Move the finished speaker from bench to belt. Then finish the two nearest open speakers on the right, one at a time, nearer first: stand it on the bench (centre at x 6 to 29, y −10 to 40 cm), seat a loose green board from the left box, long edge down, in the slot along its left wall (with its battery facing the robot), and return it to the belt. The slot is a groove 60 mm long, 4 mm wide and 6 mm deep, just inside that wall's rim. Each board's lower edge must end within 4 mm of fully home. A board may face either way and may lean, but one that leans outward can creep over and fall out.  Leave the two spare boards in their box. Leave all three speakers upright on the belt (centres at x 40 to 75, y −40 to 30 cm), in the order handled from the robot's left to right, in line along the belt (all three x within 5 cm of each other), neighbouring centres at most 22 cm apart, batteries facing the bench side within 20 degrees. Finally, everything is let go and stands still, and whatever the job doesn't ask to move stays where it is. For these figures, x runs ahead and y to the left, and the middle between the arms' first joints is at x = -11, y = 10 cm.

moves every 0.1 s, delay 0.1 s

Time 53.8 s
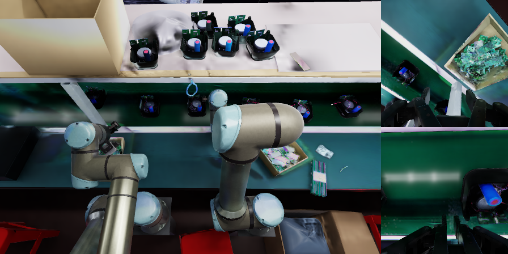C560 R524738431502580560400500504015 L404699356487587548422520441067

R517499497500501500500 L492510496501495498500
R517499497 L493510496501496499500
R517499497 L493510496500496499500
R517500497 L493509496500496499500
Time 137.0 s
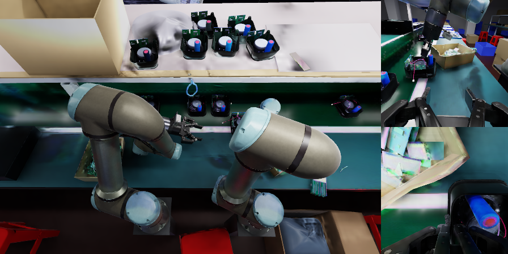C560 R575749398501594534400500502005 L507730372591540496496499400065

R512501512
R511501513
R511500513
R511500513
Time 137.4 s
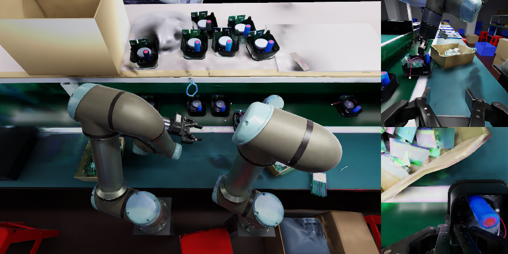C560 R579749403501594534400500502005 L507730372591540496496499400065

R509500514
R508501515
R507500515
R506501515
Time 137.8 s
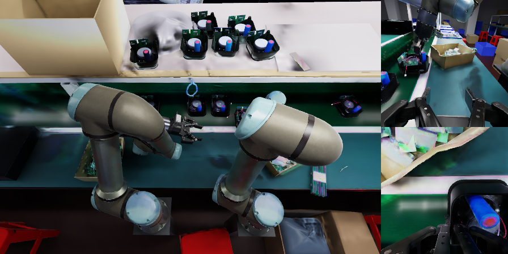C560 R582749408501594534400500502005 L507730372591540496496499400065

R506501515
R504501516
R503500516
R501500517
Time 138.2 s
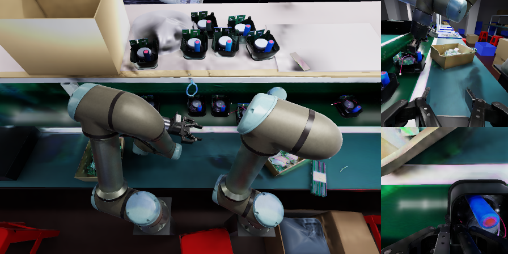C560 R584749413501594534400500502005 L507730372591540496496499400065

R501501517
R501501517
R501501516
R501501516
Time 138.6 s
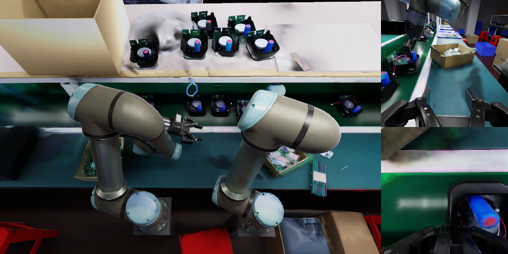C560 R584749419501594534400500502005 L507730372591540496496499400065

R500501515
R500501515
R500502513
R500502512
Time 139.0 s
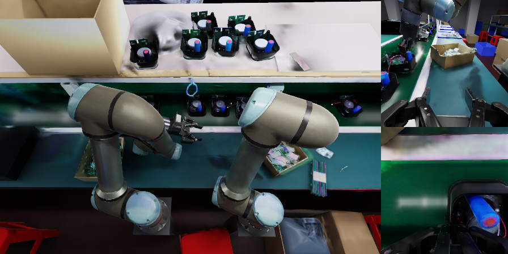C560 R584749425501594534400500502005 L507730372591540496496499400065

R500502511
R500501510
R500501509
R500500507
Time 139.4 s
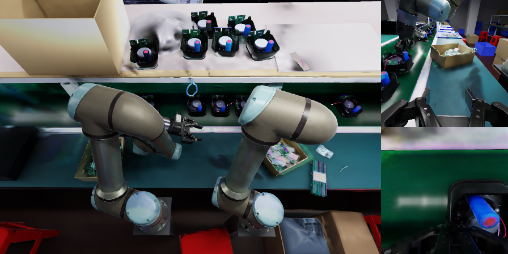C560 R584750429501594534400500502005 L507730372591540496496499400065

R500502506
R501503505
R500504505
R501503505
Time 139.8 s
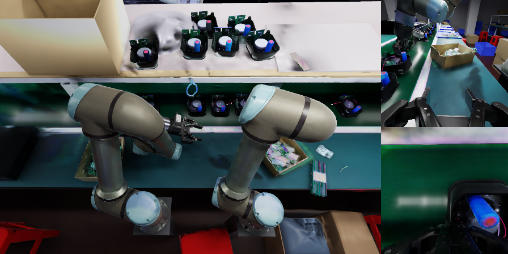C560 R584750431501594534400500502005 L507730372591540496496499400065

R500504505
R501503504
R500502504
R500502502
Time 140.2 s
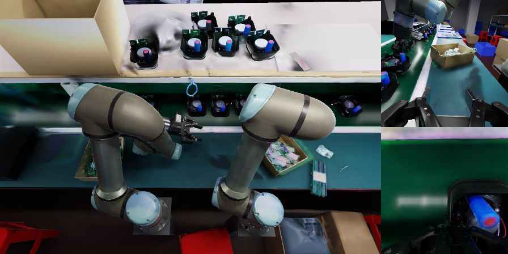C560 R584752432501594534400500502005 L507730372591540496496499400065

R500503502
R500503501
R500504500
R500503500
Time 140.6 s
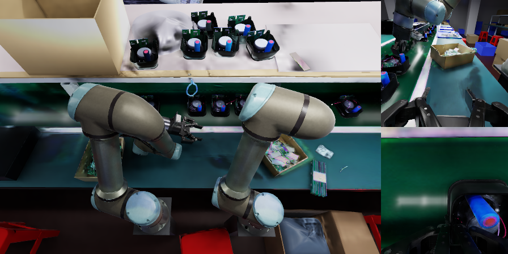C560 R584752433501594534400500502005 L507730372591540496496499400065

R501504500
R500504500
R500504500
R500503500
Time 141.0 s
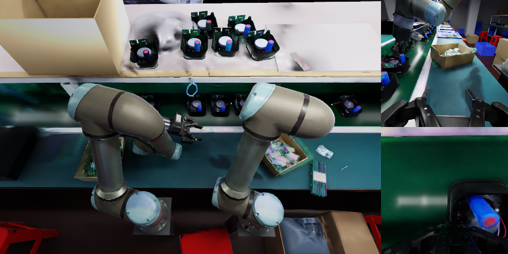C560 R584753433501594534400500502005 L507730372591540496496499400065

R500504500
R500504500
R500504500
R500502500
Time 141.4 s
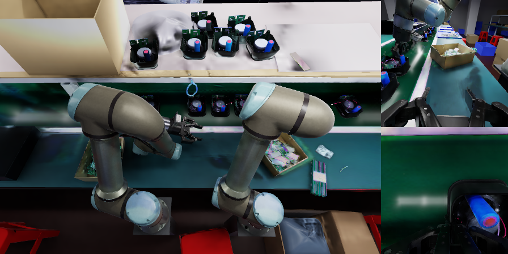C560 R584754433501594534400500502005 L507730372591540496496499400065

hold
hold
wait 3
R500501500500500500514
R500501500500500500513
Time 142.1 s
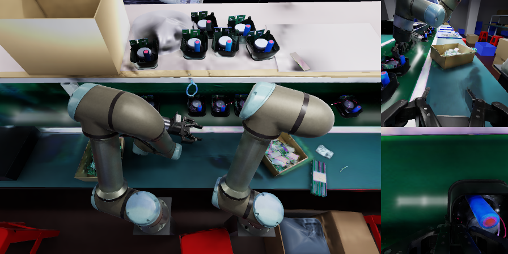C560 R584755433501594534400500502005 L507731372591540496496499400065

R500500500500500500513
hold
hold
hold
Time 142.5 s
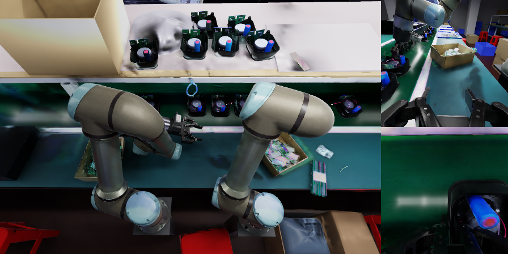C560 R584755433501594534400500502018 L507731372591540496496499400065

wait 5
R500487500504500500500
R500474499509500500500
R500467498513500500500
R501471496513500500500
R500474491516500499500
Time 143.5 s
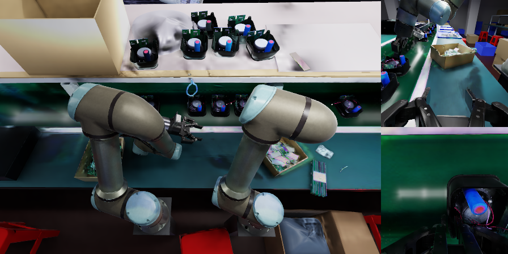C560 R584746433501590544400500502018 L507731372591540496496499400065

R501474487520500499500
R500479487519500499500
R501484490515500499500
R500492495507500500500
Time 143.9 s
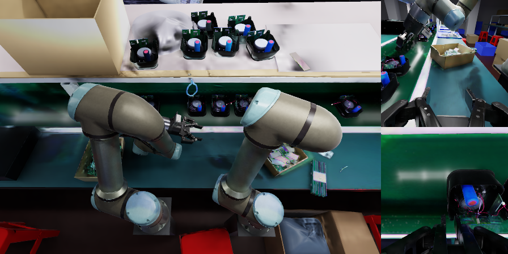C560 R584737429501578563400500502018 L507731372591540496496499400065

R501497498
hold
hold
hold
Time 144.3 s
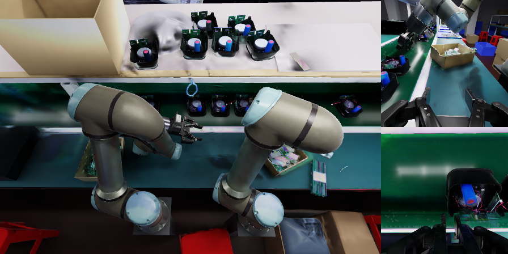C560 R584736428501575566400500502018 L507731372591540496496499400065

hold
hold
hold
hold
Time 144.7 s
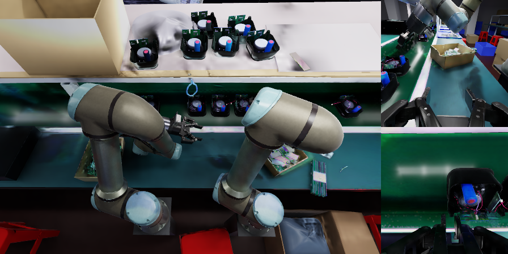C560 R584736428501575566400500502018 L507731372591540496496499400065

hold
hold
hold
hold
